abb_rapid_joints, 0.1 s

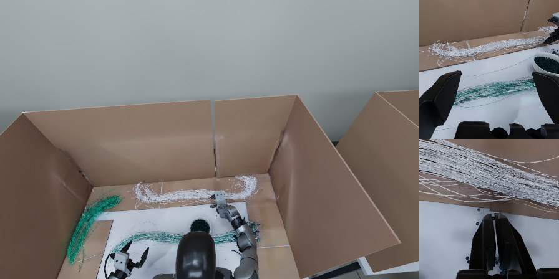R joints -64 -21 27 29 60 55 -26, 404 -83 36, 60 9 -79, 17 -98 2, 2. L joints 11 19 78 -40 -23 49 -82, 156 288 179, 91 -33 -26, -33 -94 4, 82. Camera -67 -36 1089, 68 0 -73, -2 -100 -2
T_ROB_R: MoveAbsJ [-64.5,-21.0,26.5,29.3,60.2,55.5,-26.3], vmax, fine, tool0;
T_ROB_R: g_MoveTo 2.3;
T_ROB_L: MoveAbsJ [11.3,18.6,77.7,-39.8,-23.0,49.2,-81.8], vmax, fine, tool0;
T_ROB_L: g_MoveTo 81.8;

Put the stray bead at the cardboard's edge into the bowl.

T_ROB_R: MoveAbsJ [-64.6,-21.1,25.7,28.7,60.8,55.7,-27.0], vmax, fine, tool0;
T_ROB_R: g_MoveTo 0.0;
